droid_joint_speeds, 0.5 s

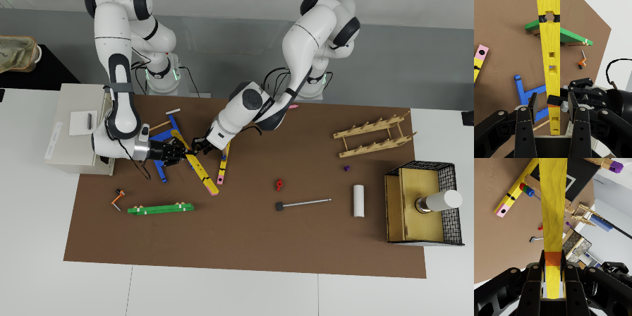R joints -8 3 9 -117 62 102 120, 536 -159 264, -6 84 -53, -58 40 71, 19. L joints -8 10 -37 -99 -14 138 -52, 541 -109 323, 26 -53 -81, 27 -77 59, 43. Camera 875 42 1449, -27 -1 -96, -4 100 0

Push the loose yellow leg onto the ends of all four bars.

[0.00, -0.02, 0.00, -0.01, 0.03, -0.01, 0.05, 1.00, 0.00, 0.00, 0.00, 0.00, 0.00, 0.00, -0.01, 0.52]
